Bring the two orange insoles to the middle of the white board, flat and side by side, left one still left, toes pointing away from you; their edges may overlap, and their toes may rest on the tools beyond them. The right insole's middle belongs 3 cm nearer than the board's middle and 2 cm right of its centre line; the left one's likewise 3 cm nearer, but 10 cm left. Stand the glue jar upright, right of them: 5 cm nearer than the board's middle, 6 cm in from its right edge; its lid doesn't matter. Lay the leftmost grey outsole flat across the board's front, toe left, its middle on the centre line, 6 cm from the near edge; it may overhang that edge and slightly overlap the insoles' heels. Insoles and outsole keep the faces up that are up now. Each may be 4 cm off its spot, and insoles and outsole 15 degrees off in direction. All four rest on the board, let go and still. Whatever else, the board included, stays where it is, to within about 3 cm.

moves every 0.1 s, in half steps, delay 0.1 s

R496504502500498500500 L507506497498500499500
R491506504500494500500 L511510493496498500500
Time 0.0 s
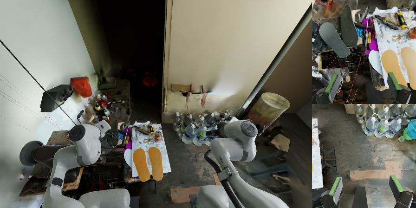C545 R601695370502587549600496504085e590655219 L422696364500588548600500501086e442654215

R478514513500486500500 L525526485491496499500
R467522520500478500500 L541538478487494499500
R453530528501470503500 L558550469482494499500
R443536533501466505500 L568556464479492497500
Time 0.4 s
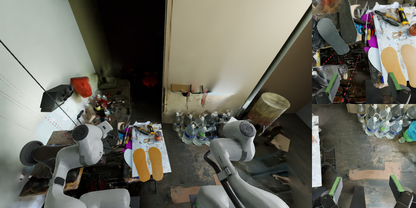C545 R599697371500588548599495509085e592654220 L424700362499590543600500502086e442654215

R444532532500468507500 L564550466480492498500
R441532532500468507500 L565552465480492498500
R441530532501466505500 L566554463479492497500
R440532534501464505500 L570560460477492496500
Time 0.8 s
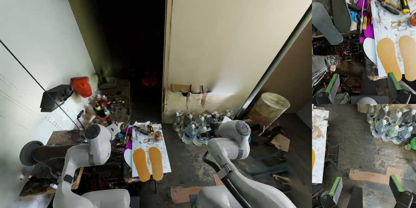C545 R592703375493588547597495524085e598651224 L433708357498594533600500505086e443654215

R454524526501472505500 L554546472484492495500
R452526525499472506500 L556546473483492497500
R450526529499470506500 L560550470481492496500
R444530532500466507500 L567558466477492496500
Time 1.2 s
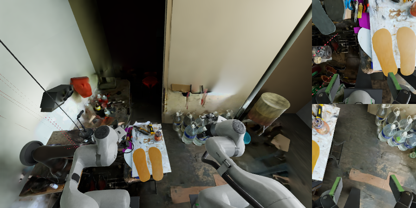C545 R586708378485588545592496538085e604647229 L441715353498597525600500509086e442654215

R453522528501474505500 L555546475481494496500
R452524530501474505500 L556550473480492498500
R449524530500472504500 L560552470479492497500
R444526532500468504500 L568560464474490496500
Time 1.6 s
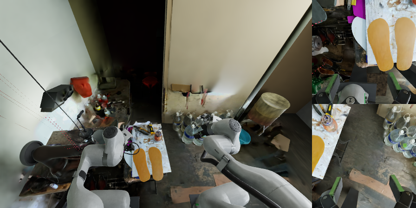C545 R580712381479588543586496551085e609643236 L448723348499599516599500512086e442651217

R455518529500474504500 L556548473480494498500
R454518531500474504500 L556550473479494497500
R452520534500472504500 L561552469479492497500
R447524538500468504500 L568560464474490496500
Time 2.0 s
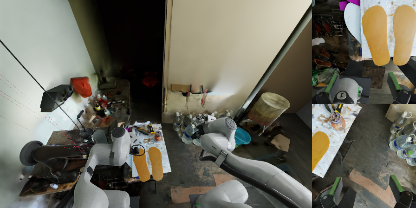C545 R573717384473588539578497562085e613639244 L456731344499600506599500515086e441647221

R457516533500474504500 L555546470479492499500
R455520536500474504500 L557548471478492498500
R452520537500472504500 L562550470478492498500
R447524538500468504500 L571556468476492497500
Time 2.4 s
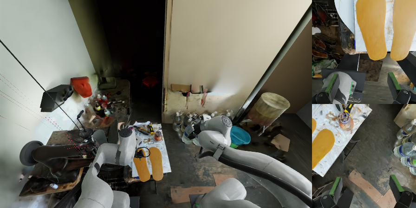C545 R567721387466588535569498572085e616636253 L463738339500600496598501518086e440643227

R457518533500476504500 L558544477480494498500
R455520536501474503500 L562546479480492498500
R452522537501472503500 L566548479481492496500e517458577
R446526540501468503500 L575556475479490497500e519456588
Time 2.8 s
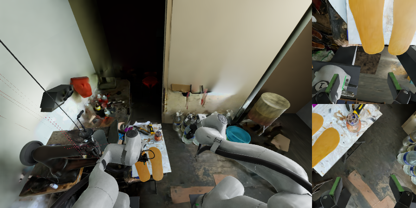C545 R561725390461587529558499581085e617634263 L471746333501599485598503521086e441638234

R456518534501476503500 L560544485483492497500
R454522538501476503500 L559550484482492499500
R451526538501472503500 L558558481483492497500
R448528541501468503500 L560566478481492496500
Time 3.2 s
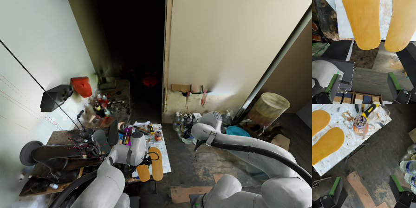C545 R555730393456587523546499589085e616632274 L478754329502597476597504524086e443634243

R444532543501466503500 L552578475483494497500
R440534546500464500500 L545586476485494498500
R442532542500466500500 L538586476485494498500
R438536545500462500500 L524592475489494498500
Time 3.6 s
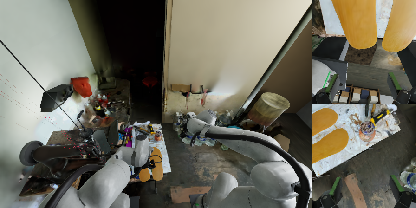C545 R547735397451586516530499595085e612630286 L483764325503595470597505525086e445630256

R437538546500460500500 L513596475492494498500
R447532543499464497500 L506582478494496499500
R443536548500462496500 L498576480
R437540551502458497500 L496570484
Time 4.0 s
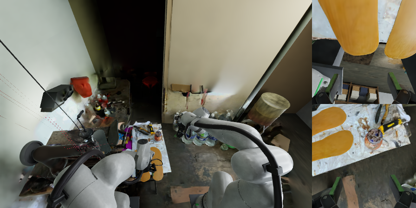C545 R539741401447585506512501599085e598629297 L484776322504594465596506526086e448628271

R451534547503466495500 L497554489
R449544554503466490500 L497544489
R443550552503464490500 L497534493
R451540543500468496500 L496524495
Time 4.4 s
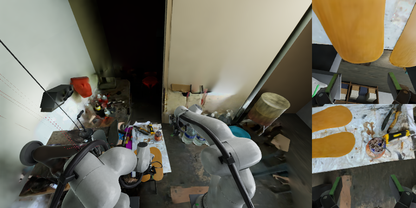C545 R530746405447585497493500600085e573632305 L484784320504593464596506527086e449628281

R448544544501472498500 L497516498
R444546543499476502500 L497510498
R444538539500480504500 L496508500
R441540537500482504500 L496506500
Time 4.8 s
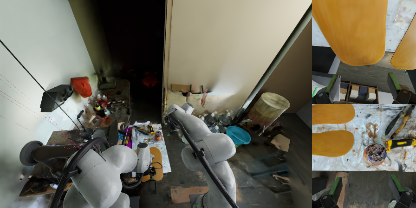C545 R522754410450586489479500598085e557640312 L484786320504593464596506528086e449628284

R442538535500486504500 L496506500
R444534532500488504500 L496506500
R457524525500492504500 L498504499
R463520522500494504500
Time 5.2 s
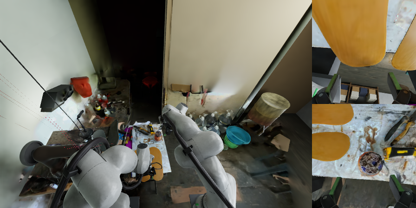C545 R514760413451586486472500596085e551647318 L483786320504593465596506527086e449628284

R470514519
R472510516
R475508515
R477506514
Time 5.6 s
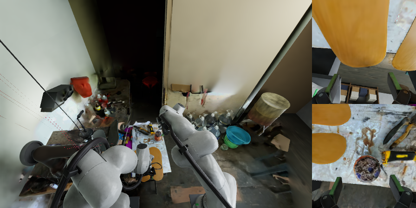C545 R510764415452586485470500595085e548650320 L483786320505594465596505527086e450628284

R480504514
R480504514
R480506514
R480506514
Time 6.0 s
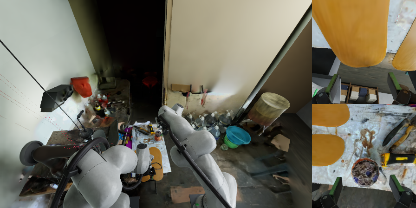C545 R508765416452586485470500595085e546652321 L483786320505594465596505527086e450628284

R483504513
R488500512
R491496511
R493494512
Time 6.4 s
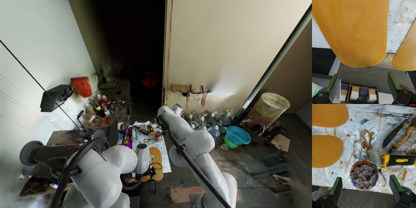C545 R506767416452586485469500595085e546653322 L483786320505594465596505527086e450628284

R494492510
R494494510
R493496508
R495498504
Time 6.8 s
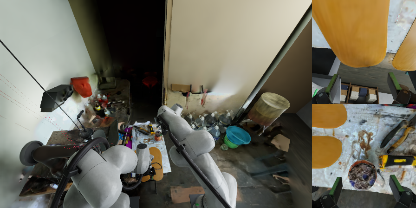C545 R506766417451586485470499595085e546653322 L483786320505594465596505527086e450628284

hold
hold
hold
hold
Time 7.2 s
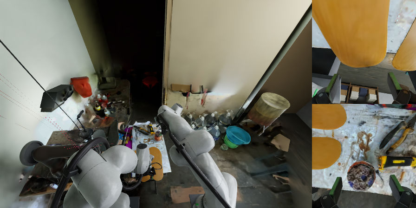C545 R506766417450585485470500595085e546653323 L483786320505594465596505527086e450628284

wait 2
R503502495 L500506500
R503504490 L501512498
R505510487 L501524494
R507514481 L500534488
R508520479 L499542483
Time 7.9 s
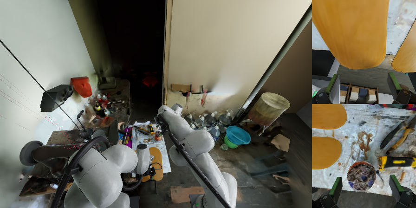C545 R505767417450585484470500595085e546654323 L484788320505594466596505527086e450628286

R510522480 L498546480
R509526485 L495540481
R508528491 L494532483
R508530495 L492520493
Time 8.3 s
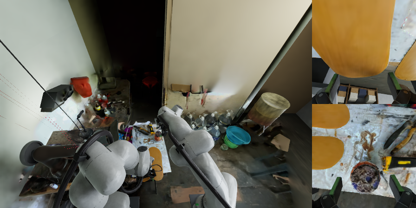C545 R506769415449585483469500595085e545654323 L484794318506594465596505528086e451630295

R507532497 L492508505
R507528497 L490500517
R507524500 L489496526
R507516500 L487498525
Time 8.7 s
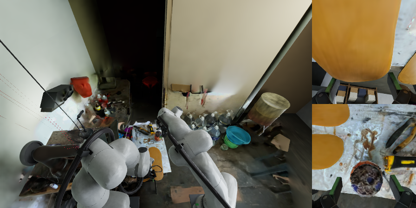C545 R506773414449585483469501595085e545655324 L485795318506593465596504528086e451631298

R507510500 L484496523
R504506500 L483496520
R504504500 L485498514
R504504500 L483496513
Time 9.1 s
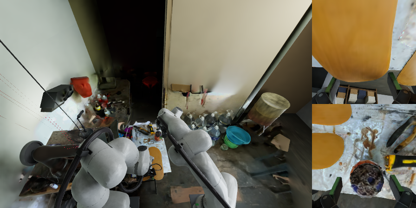C545 R506774414450585483469501595085e544656324 L484795321506594466596504528086e451631299

R504504500 L481494512
R504502498 L480494509
R503500495 L480492509
R503498495 L483492506
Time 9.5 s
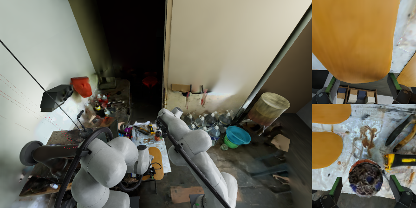C545 R507775415450585484470500595085e544656324 L483795323507594467596503528086e450631299

R500496496 L485494502
R498494496 L486494501
R498492496 L486494501
R498492496 L487494502
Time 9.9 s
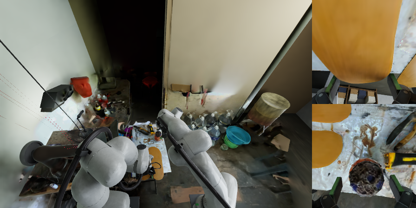C545 R507776415450585485470500595085e544656324 L483795323506594466596504527086e450631299

R498492496 L492494502
R499494497 L495496501
L498496499
hold
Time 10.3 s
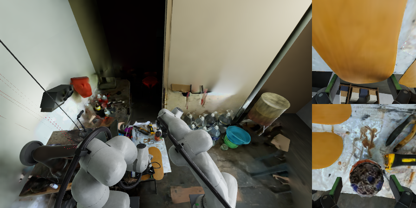C545 R507774414450585485470499595085e545655324 L481794324505593464596505527086e449631299

hold
hold
hold
hold
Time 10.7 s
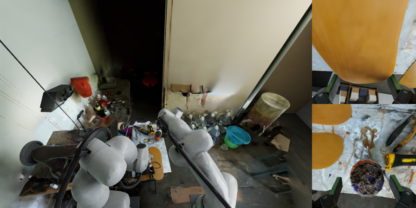C545 R507774414449585485470499595085e545655324 L481794324505593464596505527086e449631299

hold
hold
hold
hold
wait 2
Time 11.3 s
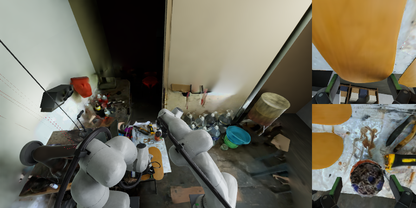C545 R507774414449585485470499595085e545655324 L481794324505593465596505527086e449631299

L498502499
L499502502
L499502506
L498502511
L500502516
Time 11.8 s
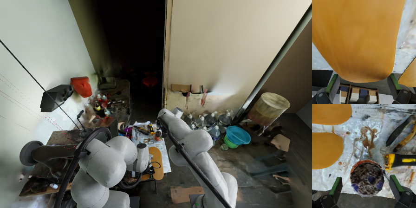C545 R507774414449585485470499595085e545655324 L481794324504593465596506527086e449631298

L501502522
L500502523
L500502523
L500502519
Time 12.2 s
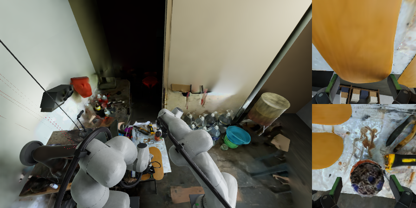C545 R507774414449585485470499595085e545655324 L481794325503594466596506526086e449631298

L500504516
L501504514
L501504514
L501504514
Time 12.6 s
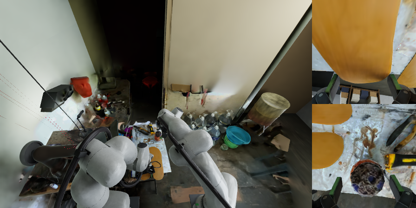C545 R507774414450585485470499595085e545655324 L481793325503594465596506526086e449631299

L501504514
L501506514
L502506513
L504506509
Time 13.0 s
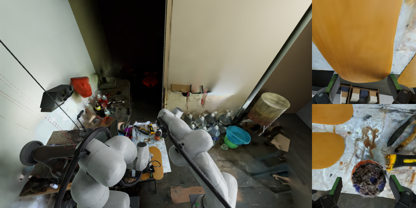C545 R507774414450585485470499595085e545655324 L481793326504594465596506527086e449631299

L503508507
L502508504
L503508502
L503508502
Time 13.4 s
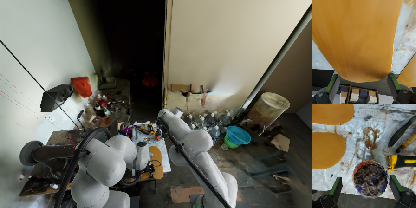C545 R507774414450585485470499595085e545655324 L481793327504594465596506527086e449631299

L502508501
L502508501
L503508499
L503508499
L501506498
L501502498
L503496495
L502490492
L502482489
L502476485
L503468483501496498500
L504462481501492498500
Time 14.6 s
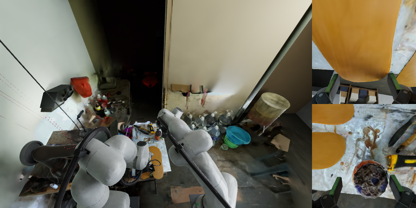C545 R507775414450585485470499595085e545655324 L481793328504593465596506528086e449631299

L504460486502484497500
L503462490505478496500
L501468491505478496500
L497476486504482498500
